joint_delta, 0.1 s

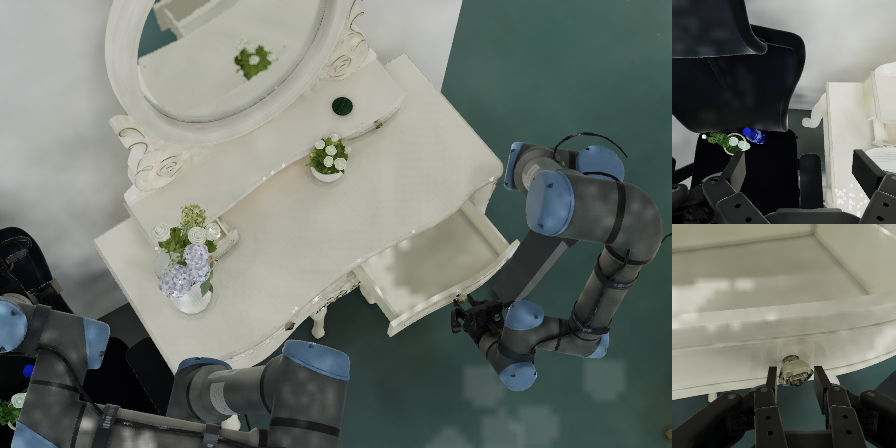R joints 45 -126 -124 -68 67 159, -24 -200 57, 76 -21 -62, -26 -97 0, 33. L joints -44 -54 -111 -85 71 41, 371 630 566, 46 1 -89, 2 -100 0, 88. Camera -274 375 1902, 31 -22 -93, -57 -82 0

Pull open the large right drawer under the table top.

R500503499498500500538
